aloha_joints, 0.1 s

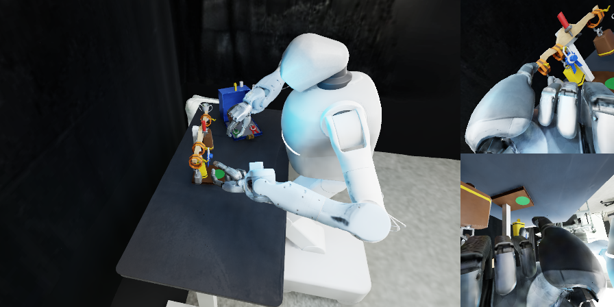R joints 64 -68 9 121 -116 -5 -9, 387 -79 166, 22 45 -86, -88 -29 -38, 27, tips -54 -75 197, -49 -108 197, -27 -76 98, -7 -80 92, 11 -87 83. L joints -11 -56 95 124 12 -24 -26, 431 220 248, 68 -69 25, 19 -17 -97, 38, tips -50 73 198, -49 120 198, -22 76 100, -3 78 94, 16 85 83. Camera 309 932 973, 7 -74 -67, -100 -10 0
[-0.197, -0.974, 1.652, 2.169, 0.216, -0.422, -0.456, 0.39, -0.050, 0.073, 0.198, -0.049, 0.120, 0.198, -0.022, 0.076, 0.100, -0.003, 0.078, 0.094, 0.016, 0.085, 0.083, 1.109, -1.181, 0.157, 2.107, -2.022, -0.093, -0.155, 0.29, -0.054, -0.075, 0.197, -0.049, -0.108, 0.197, -0.027, -0.076, 0.098, -0.007, -0.080, 0.092, 0.011, -0.087, 0.083]

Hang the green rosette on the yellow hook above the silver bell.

[-0.197, -0.974, 1.652, 2.169, 0.216, -0.422, -0.456, 0.42, -0.050, 0.073, 0.198, -0.049, 0.120, 0.198, -0.022, 0.076, 0.100, -0.003, 0.078, 0.094, 0.016, 0.085, 0.083, 0.995, -1.241, 0.216, 2.078, -1.900, -0.166, -0.200, 0.31, -0.053, -0.076, 0.197, -0.049, -0.107, 0.197, -0.027, -0.076, 0.098, -0.007, -0.080, 0.092, 0.011, -0.087, 0.083]
